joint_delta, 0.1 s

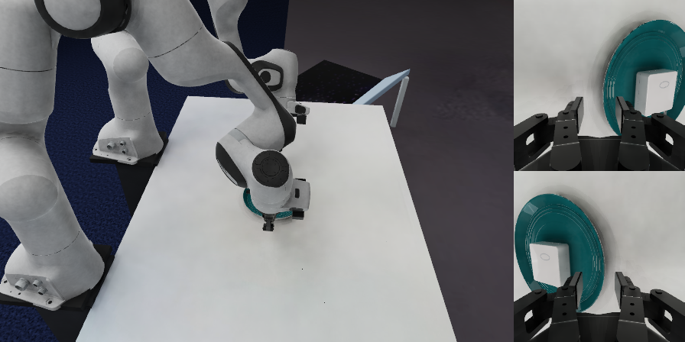R joints 40 21 -21 -136 73 143 -89, 449 -35 55, -2 49 -87, 0 -87 -49, 34. L joints 38 22 -38 -142 -35 154 -11, 451 174 48, -2 -47 -88, 1 -89 47, 34. Camera 482 -734 792, -7 76 -65, 100 10 0

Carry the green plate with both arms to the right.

R495524514517537506471494 L509530480507478520519494
